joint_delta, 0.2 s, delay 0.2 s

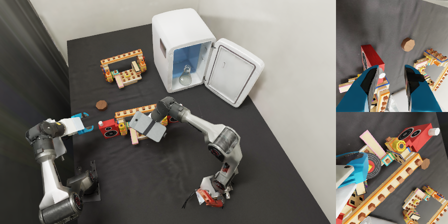R joints 30 99 -84 18 59 22, 250 56 93, 5 43 -90, 41 81 41, 0. L joints 97 52 -52 -20 67 52, 261 311 190, 55 -10 -83, 79 38 48, 45. Camera -191 -45 1030, 51 -3 -86, -3 -100 1

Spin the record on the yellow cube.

R503517502501483496500 L500500500500500500501
